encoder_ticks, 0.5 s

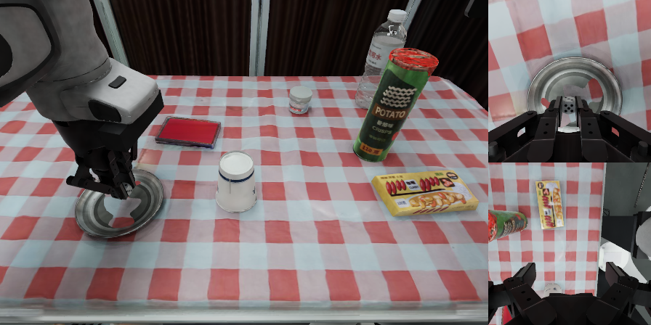R joints -1 -39 1 -154 -1 112 44, 321 -253 303, -5 -2 -100, -100 -2 5, 85. L joints 3 6 -15 -161 8 167 40, 360 160 47, 0 0 -100, -97 26 0, 16. Camera 90 -23 377, 69 -2 -72, -2 -100 2
2040,1599,2055,293,2041,3321,2547,85,2080,2121,1876,221,2138,3944,2504,16

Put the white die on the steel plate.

2040,1599,2055,293,2041,3321,2547,85,2079,2155,1908,215,2195,3982,2501,0
